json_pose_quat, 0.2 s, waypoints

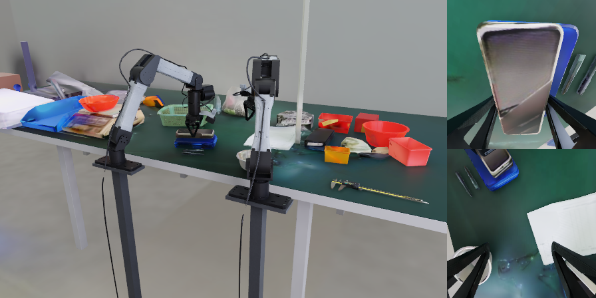R 411 -114 163, 5 36 -93, 99 -17 -1, 97. L 358 163 62, -1 1 -100, -92 -38 0, 73. Camera -938 -675 559, 83 44 -36, 46 -89 -1
{"right": {"position": [0.411, -0.114, 0.163], "rotation": [0.126, -0.751, -0.633, -0.137], "gripper": 0.097}, "left": {"position": [0.358, 0.163, 0.062], "rotation": [0.003, -0.832, 0.555, 0.007], "gripper": 0.073}}

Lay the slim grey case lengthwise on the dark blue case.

{"right": {"rotation": [0.125, -0.751, -0.634, -0.137], "gripper": 0.098}, "left": {"position": [0.354, 0.156, 0.057], "rotation": [-0.001, -0.822, 0.569, 0.009], "gripper": 0.032}}
